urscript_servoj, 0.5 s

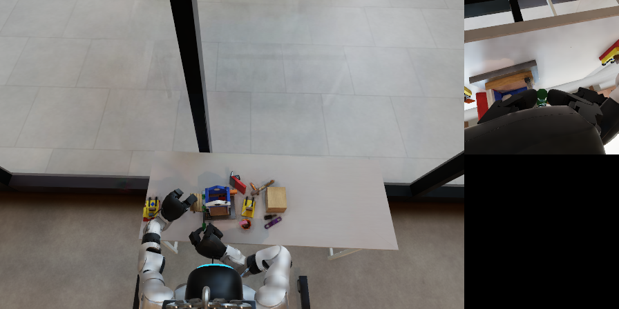R joints -49 -21 117 6 -85 69 -11, 248 56 80, 79 20 -58, -5 96 28, 12, tips -19 80 126, -19 97 121, -51 43 53. L joints -36 24 -14 60 89 -37 77, 356 102 97, 55 -61 -57, 17 -59 79, 11, tips 19 73 123, 13 85 122, 47 33 51. Camera 31 -30 1110, 45 -1 -89, 0 -100 2
servoj([-0.8540, -0.3741, 2.0424, 0.1017, -1.4890, 1.1987, -0.1851]) # right
rq_move(224) # right
set_thumb([-0.019, 0.080, 0.126]) # right
set_index([-0.019, 0.097, 0.121]) # right
set_middle([-0.051, 0.043, 0.053]) # right
servoj([-0.6225, 0.4158, -0.2447, 1.0401, 1.5571, -0.6465, 1.3474]) # left
rq_move(227) # left
set_thumb([0.019, 0.073, 0.123]) # left
set_index([0.013, 0.085, 0.122]) # left
set_middle([0.047, 0.033, 0.051]) # left

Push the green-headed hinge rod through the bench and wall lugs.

servoj([-0.8695, -0.3748, 1.9826, 0.1523, -1.3866, 1.1321, -0.2994]) # right
rq_move(255) # right
set_index([-0.019, 0.098, 0.122]) # right
servoj([-0.6227, 0.4157, -0.2446, 1.0401, 1.5567, -0.6456, 1.3458]) # left
rq_move(255) # left
